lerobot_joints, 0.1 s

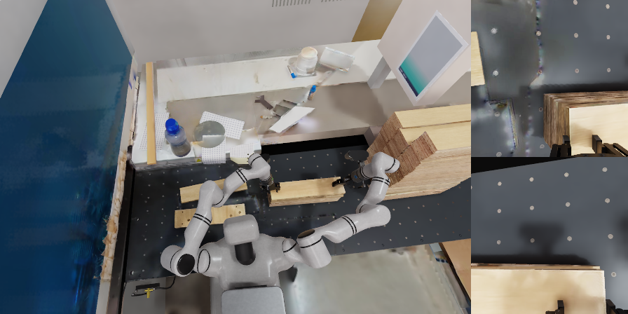R joints 25 51 -83 -40 -97 -101 152, 307 -521 136, 15 18 -97, 0 -98 -19, 52. L joints -113 -114 104 34 105 88 -241, 314 -181 133, -1 -28 -96, -2 -96 28, 33. Camera -109 29 1288, 49 -3 -87, -11 -99 -2
{"right_j1.pos": 24.9, "right_j2.pos": 51.1, "right_j3.pos": -82.8, "right_j4.pos": -40.0, "right_j5.pos": -97.4, "right_j6.pos": -101.1, "right_j7.pos": 151.6, "right_grip.pos": 84, "left_j1.pos": -112.7, "left_j2.pos": -114.1, "left_j3.pos": 104.2, "left_j4.pos": 33.6, "left_j5.pos": 105.4, "left_j6.pos": 87.7, "left_j7.pos": -241.1, "left_grip.pos": 53}

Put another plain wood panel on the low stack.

{"right_j1.pos": 25.3, "right_j2.pos": 51.0, "right_j3.pos": -83.2, "right_j4.pos": -38.9, "right_j5.pos": -97.4, "right_j6.pos": -101.4, "right_j7.pos": 151.1, "right_grip.pos": 80, "left_j1.pos": -112.1, "left_j2.pos": -113.6, "left_j3.pos": 104.5, "left_j4.pos": 35.0, "left_j5.pos": 105.5, "left_j6.pos": 87.7, "left_j7.pos": -241.3, "left_grip.pos": 50}
